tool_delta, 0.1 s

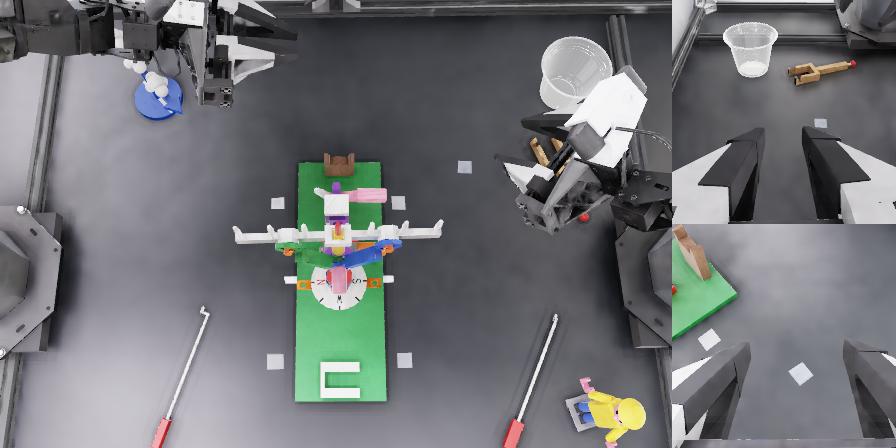R 200 629 281, -62 55 56, 64 -5 76, 50. L -64 589 385, 98 21 1, 2 -1 -100, 21. Camera 800, -1 96 29, 100 1 0

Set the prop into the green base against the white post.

R488529501487484507501 L500500500500500500501
